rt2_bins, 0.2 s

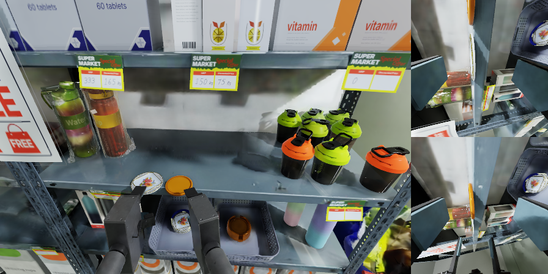R 439 39 383, 92 33 -20, -19 -7 -98, 82. L 446 181 385, 98 -1 -18, -18 2 -98, 81. Base. Camera 62 2 823, 87 0 -50, 0 -100 0

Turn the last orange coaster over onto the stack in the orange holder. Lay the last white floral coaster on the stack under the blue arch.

0 127 133 138 129 127 129 0 128 129 136 128 128 128 0 128 128 128
